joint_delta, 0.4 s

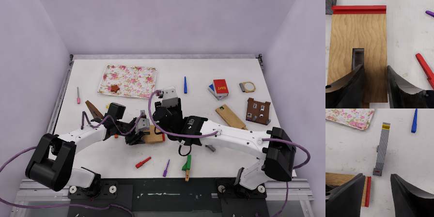R joints 65 87 67 -20 48 29, 267 2 200, 89 14 -42, 18 -98 5, 38. L joints -23 78 33 -12 45 46, 214 105 53, 8 -80 -59, -99 -12 3, 34. Camera -189 24 952, 53 -1 -85, 0 -100 0

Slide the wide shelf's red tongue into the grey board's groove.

R561535352730647529501 L520531532499579549466
